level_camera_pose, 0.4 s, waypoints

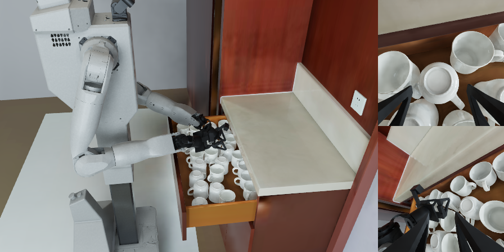R 114 1096 1463, 76 38 53, 13 70 -70, 39. L 203 1239 1626, 70 72 -3, -8 3 -100, 80. Base. Camera 1342, 0 56 83, 100 0 0
R528774616576538553513570430039 L551810657570572497492503400080 B500500500

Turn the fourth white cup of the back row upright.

R527772616576535554513574434040 L551810657570571497492503400081
